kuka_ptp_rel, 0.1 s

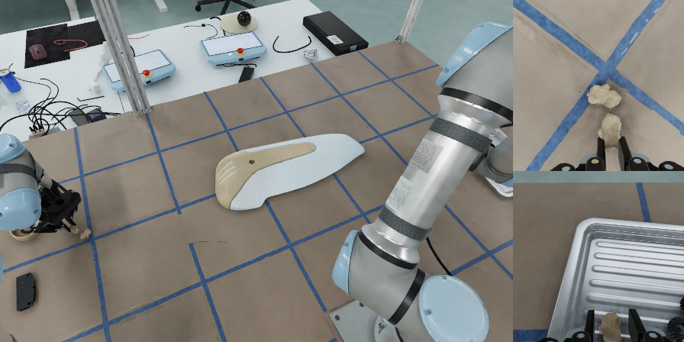R joints 28 -50 110 -189 -107 22, 375 -970 32, 0 -67 -74, -100 -1 0, 34. L joints -86 -119 -104 -47 90 146, 605 287 26, -1 0 -100, -62 79 1, 16. Camera -3 1 828, 56 -26 -79, -41 -91 0

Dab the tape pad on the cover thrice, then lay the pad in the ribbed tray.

R: PTP_REL {A1 0.69, A2 -2.44, A3 1.00, A4 2.77, A5 0.09, A6 0.92}
R: GRIP(33.4)
L: PTP_REL {A1 -0.48, A2 2.01, A3 1.32, A4 -3.43, A5 -1.16, A6 -1.65}
L: GRIP(0.4)
